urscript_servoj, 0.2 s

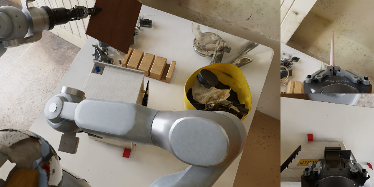R joints -106 -80 105 122 19 0 -65, 282 74 214, 24 6 -97, -24 97 0, 42. L joints 5 -25 -5 -115 -145 26 -55, 584 213 406, 82 -40 -40, -6 -76 64, 5. Camera 43 -229 1156, 40 22 -89, 47 -88 0
servoj([-1.8531, -1.3943, 1.8297, 2.1207, 0.3275, -0.0040, -1.1428]) # right
rq_move(149) # right
servoj([0.0928, -0.4304, -0.0898, -2.0059, -2.5381, 0.4525, -0.9564]) # left
rq_move(243) # left

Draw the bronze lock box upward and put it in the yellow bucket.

servoj([-1.8328, -1.3820, 1.8525, 2.1075, 0.3527, 0.0169, -1.1667]) # right
rq_move(255) # right
servoj([-0.0329, -0.5494, 0.0095, -1.9356, -2.4767, 0.4981, -1.0891]) # left
rq_move(255) # left
